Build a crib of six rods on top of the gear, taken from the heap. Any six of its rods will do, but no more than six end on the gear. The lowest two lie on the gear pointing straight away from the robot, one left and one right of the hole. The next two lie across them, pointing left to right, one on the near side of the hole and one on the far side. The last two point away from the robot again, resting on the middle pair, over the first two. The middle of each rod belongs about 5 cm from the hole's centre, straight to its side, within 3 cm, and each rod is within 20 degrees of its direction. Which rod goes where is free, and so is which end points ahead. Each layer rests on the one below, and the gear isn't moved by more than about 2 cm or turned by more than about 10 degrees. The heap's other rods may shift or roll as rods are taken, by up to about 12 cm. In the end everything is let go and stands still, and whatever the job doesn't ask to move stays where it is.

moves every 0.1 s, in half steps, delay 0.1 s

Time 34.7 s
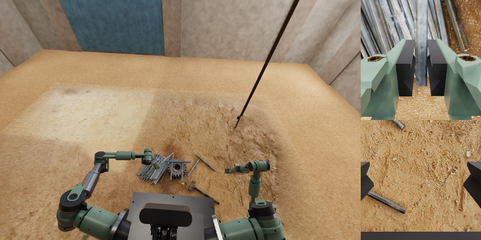C548 R609781371501596529600501494076e624764308 L457819397508599506557500418011e377722374

L579494488500576500490
L581514488500574498490
L583532486500572498490
L553544490500546500490
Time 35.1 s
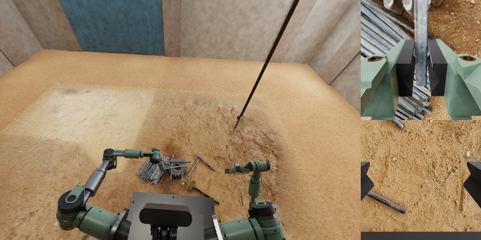C548 R609781371501596529600501494076e624764308 L474822395510599501502501400011e390719376

L524548494500522500490
L506536498500508500490
L500524498
L500510500
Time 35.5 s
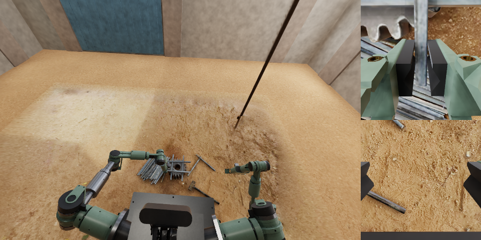C548 R609781371501596529600501494076e624764308 L477828395510599500492501400011e397721375

hold
hold
hold
L500500500500498500521
L502500500500500500521
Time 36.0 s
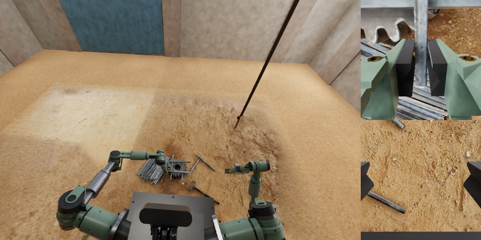C548 R609781371501596529600501494076e624764308 L477828395511599500493501400011e397722375

L500500500500500500519
L500500500500500500506
hold
hold
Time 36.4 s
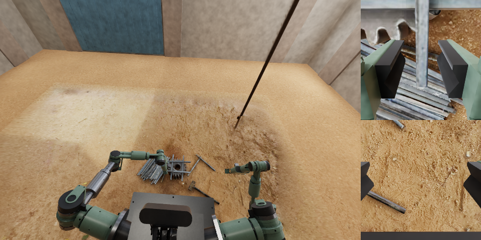C548 R609781371501596529600501494076e624764308 L477828395511599500493501400031e396721375

L500486500
L500470500
L468458504500492500500
L439452511500482500500
L399472520500454500500
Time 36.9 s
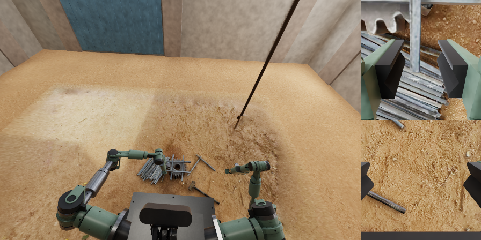C548 R609781371501596529600501494076e624764308 L471822394511599500500500400031e388720376

L377492521500432500500
L371500522500424502500
L377502517500422502500
L397534516500424500500
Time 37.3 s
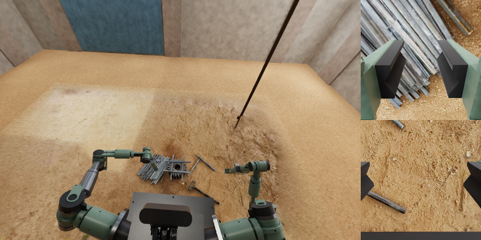C548 R609781371501596529600501494076e624764308 L447819400509599506553501415031e368721373

L411566513500426500500
L450578504500450500500
L482580497500472500500
L498556496500486500500
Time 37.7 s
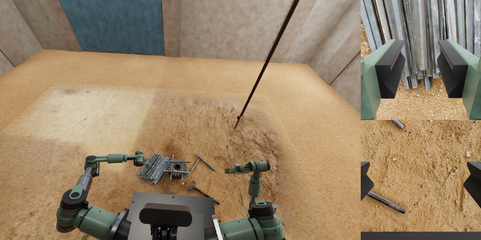C548 R609781371501596529600501494076e624764308 L435833402507599510582500443031e360727368

L500534496
L500514500
L500504500
hold
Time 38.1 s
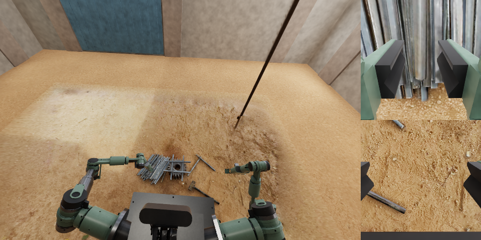C548 R609781371501596529600501494076e624764308 L435838402506599510583500444031e361730366

hold
L498512500
L498526500
L500528500
L500526498
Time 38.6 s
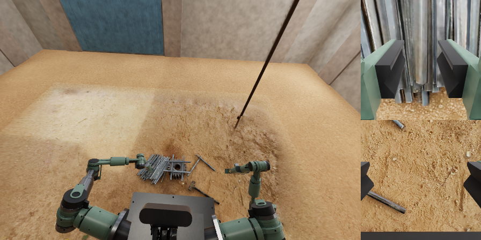C548 R609781371501596529600501494076e624764308 L435842402506599510583500444031e362732365

L500522500
L500520500
L500510500
hold
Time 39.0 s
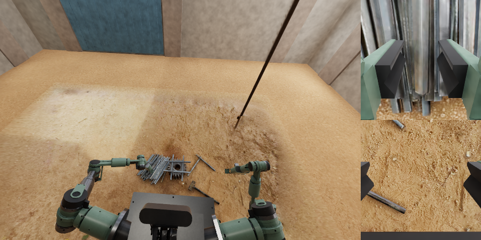C548 R609781371501596529600501494076e624764308 L435845402506599510583500444031e363733365

hold
hold
L500500500500500500469
L500500500500500500469
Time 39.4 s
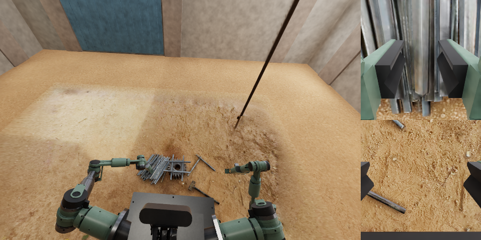C548 R609781371501596529600501494076e624764308 L435845402506599510583500444021e363734364

L500500500500500500480
L500500500500500500485
L500500500500500500485
L500500500500500500485
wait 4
L502488500
L500474500
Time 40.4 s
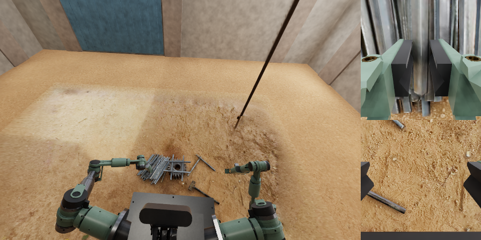C548 R609781371501596529600501494076e624764308 L435845401506599510583500444016e362733365

L506442500500498498490
L510416497498494498490
L546406495498486496490
L575408486497482492490
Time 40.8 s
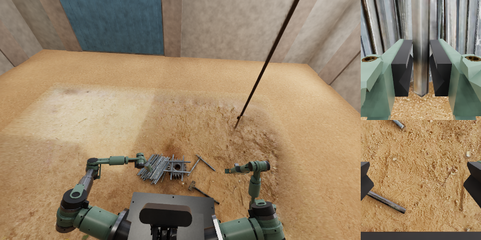C548 R609781371501596529600501494076e624764308 L436833400506599508585499448016e362730367

L605436478499480490490
L620464475499478490490
L630486470497478490490
L632494472495476490490
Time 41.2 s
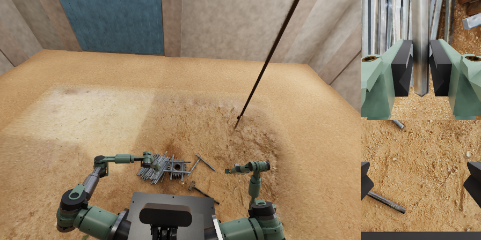C548 R609781371501596529600501494076e624764308 L458822394512599508592492462016e374729370

L630498470495476490490
L630498470497476490490e601528480
L630500468497478490490e604524476
L632500466497480490490
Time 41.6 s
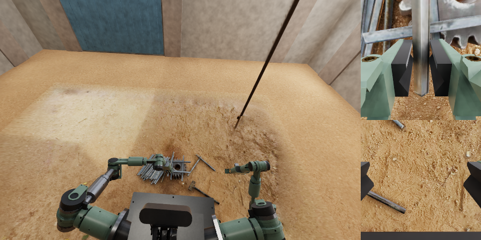C548 R609781371501596529600501494076e624764308 L488822388518598508597484483016e398734367

L620502469497484492490
L610502474500488494490
L575510482500492496490
L545518489
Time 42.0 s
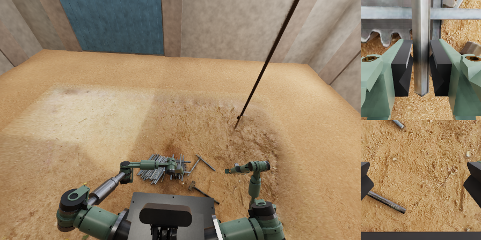C548 R609781371501596529600501494076e624764308 L511823382522597509597478492016e414736362

L518520497
L506516500
L500510500e502492504
Le500490506
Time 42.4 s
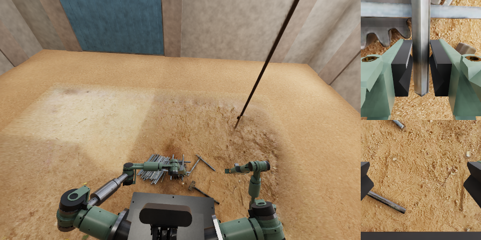C548 R609781371501596529600501494076e624764308 L513826383522597510597479493016e419736361

hold
hold
hold
L500500500500500500514
L500500500500500500511
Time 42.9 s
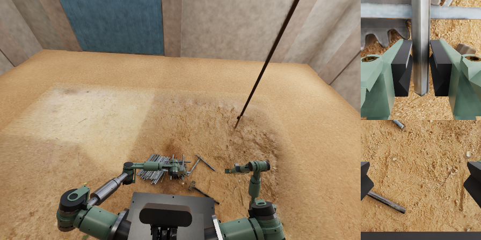C548 R609781371501596529600501494076e624764308 L513826384522597510597479493016e419735361

L500500500500500500510
hold
hold
hold
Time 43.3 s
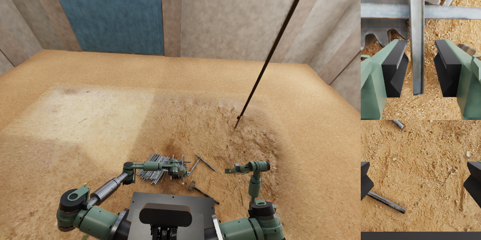C548 R609781371501596529600501494076e624764308 L513826384522597510597479493025e419735361

L500486500
L500472500
L466472503500502502500
L434474505500504502500
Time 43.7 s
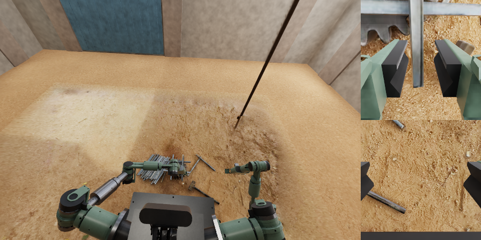C548 R609781371501596529600501494076e624764308 L512823383522597509597479492025e416734363

L396488508502508504500
L376496507502512506500
L366502508503514508500
L368502508503514508500
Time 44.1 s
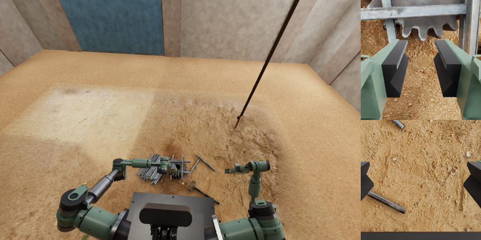C548 R609781371501596529600501494076e624764308 L491819384520598509597482484025e398734367

L366502508503514508500
L366502508505516508500
L366502508505518508500
L368502506503518510500
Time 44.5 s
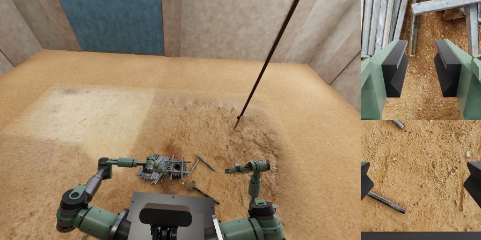C548 R609781371501596529600501494076e624764308 L460819386515598510595489470025e371731368

L368502508503516510500
L368502506503516508500
L366502506503514508500
L366502506503514508500
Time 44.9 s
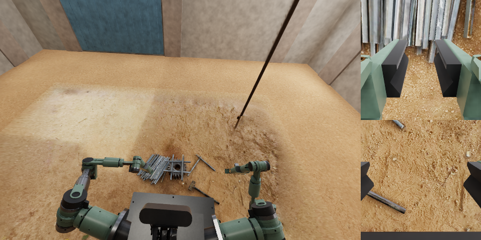C548 R609781371501596529600501494076e624764308 L433819387510599511590496457025e351727364

L402542505502512506500
L438584503502510506500e469526462
L472588496500508504500e498538472
L490578497
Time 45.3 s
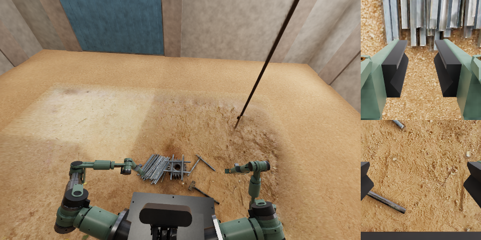C548 R609781371501596529600501494076e624764308 L418830388507599512587500451025e340726358

L500552498
L500530498
L500512500
hold
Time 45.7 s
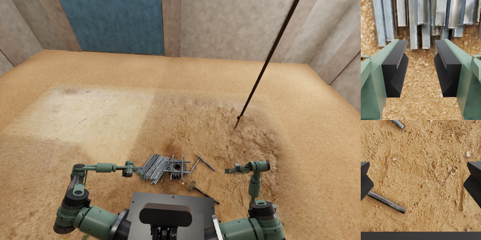C548 R609781371501596529600501494076e624764308 L418840388507599512587500450025e342731356

hold
hold
L500514498
L502526498
L502536500498502502500
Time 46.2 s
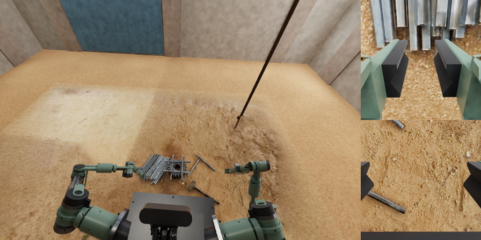C548 R609781371501596529600501494076e624764308 L418842388507599512587500450025e343732356

L504540504
L511524517
L520508531
L525502536
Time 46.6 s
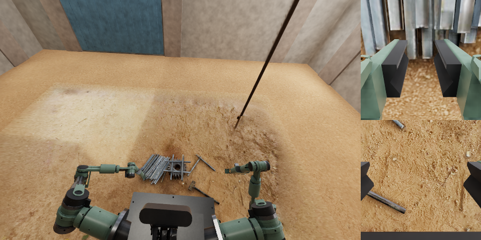C548 R609781371501596529600501494076e624764308 L419848389505599510586501449025e347734356

L525498538
L521498533
L516498527
L507500514
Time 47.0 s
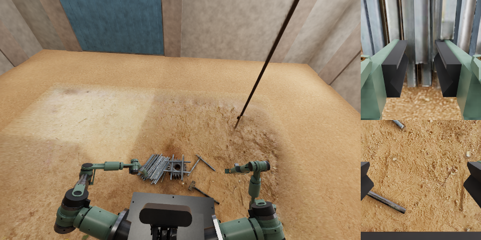C548 R609781371501596529600501494076e624764308 L423849397505599510586501449025e353734360

L502500504
hold
hold
L500500500498500500475
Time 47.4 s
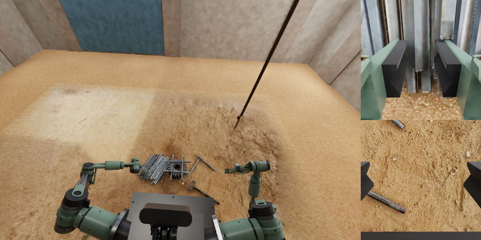C548 R609781371501596529600501494076e624764308 L424849397505599510586500449025e354734360

L500500500498500500475
L500498500500498500484
L500500500500500500490
L500500500500500500490
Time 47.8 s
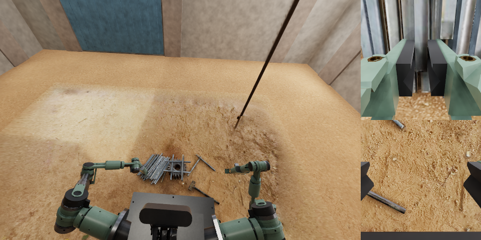C548 R609781371501596529600501494076e624764308 L424849397505599509586500450011e354734360

L500500500500500500490
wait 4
L500486500
L500474500
L504442500500498500490
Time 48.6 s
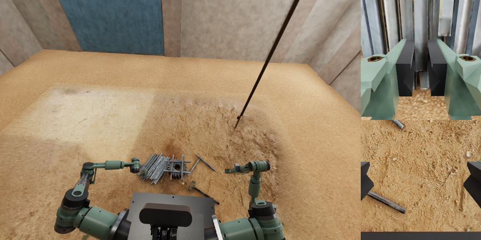C548 R609781371501596529600501494076e624764308 L424846396505599509586500449011e353732361

L506414500500494500490
L537402491502488500490
L567402483502482500490
L600430472500480500490
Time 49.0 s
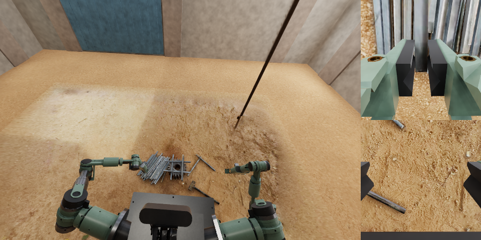C548 R609781371501596529600501494076e624764308 L428830395504599509590500457011e354729364

L618460469500476500490
L629482462500476500490
L629494462500476500490
L629498462500476500490
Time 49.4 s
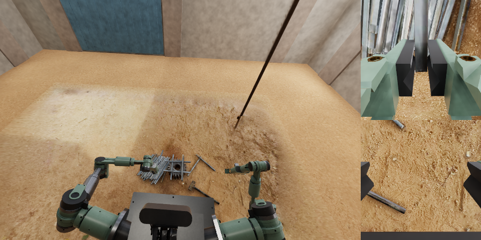C548 R609781371501596529600501494076e624764308 L453822388503599510597500475011e375731368

L629500460500478500490e631526484
L622502463502482498490e621522477
L612504463500486498490
L574510476500492500490
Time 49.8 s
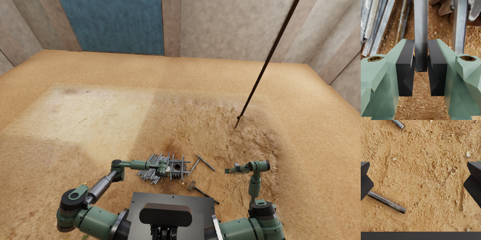C548 R609781371501596529600501494076e624764308 L478823380501599510600500491011e399736366

L545516487
L518520495
L502518500
L500510500
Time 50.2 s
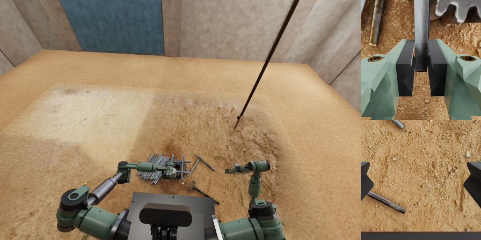C548 R609781371501596529600501494076e624764308 L487826379501599511600500493011e409737363

hold
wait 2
L500500500500500500521
L500500500500500500521
L500500502500500500519
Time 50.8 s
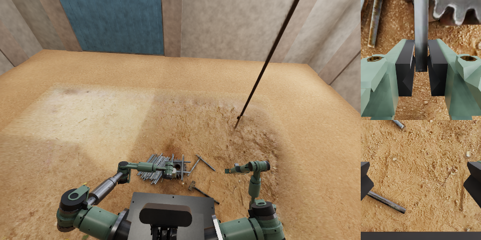C548 R609781371501596529600501494076e624764308 L487826379501599511600500494018e409737363

L500500500500500500506
hold
hold
L500488502
L500474500
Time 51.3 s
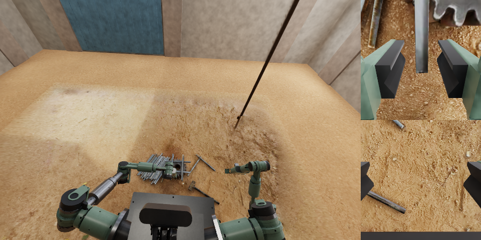C548 R609781371501596529600501494076e624764308 L487826379501599511600500493031e409736364

L486448495
L471426492
L433430483
L402440471
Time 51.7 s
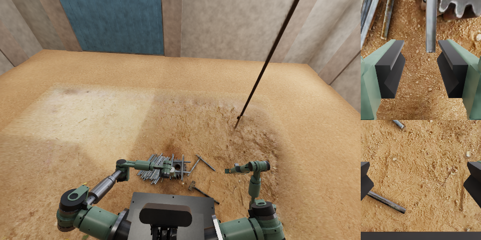C548 R609781371501596529600501494076e624764308 L481812376502599511600499493031e402734367

L402454475
L416466476
L443478486
L465486493
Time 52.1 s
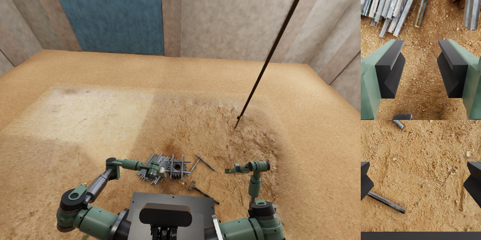C548 R609781371501596529600501494076e624764308 L463805372501599512600500493031e388733369

L486494497
L496500498
hold
hold
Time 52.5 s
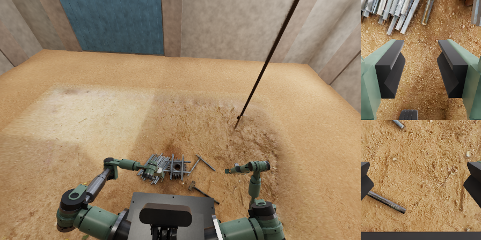C548 R609781371501596529600501494076e624764308 L462804371501599511600500493031e385733369

hold
hold
hold
hold
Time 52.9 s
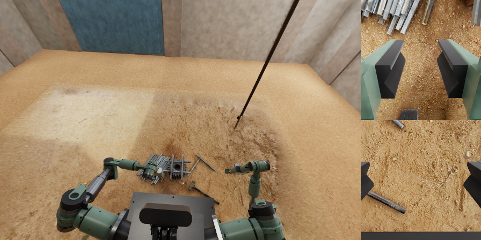C548 R609781371501596529600501494076e624764308 L462804371501599511600500493031e385733369

hold
hold
hold
hold
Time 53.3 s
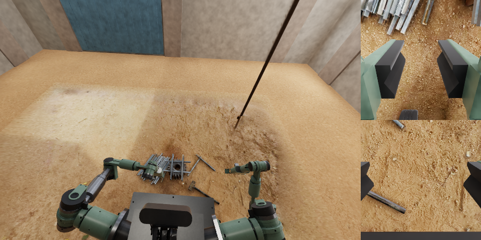C548 R609781371501596529600501494076e624764308 L462804371501599511600500493031e385733369

hold
hold
hold
hold
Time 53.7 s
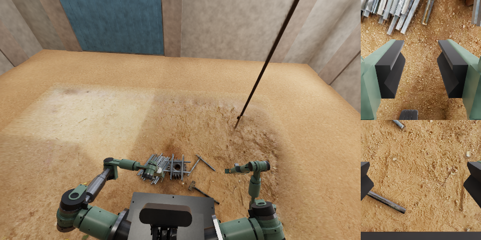C548 R609781371501596529600501494076e624764308 L462804371501599511600500493031e385733369

done
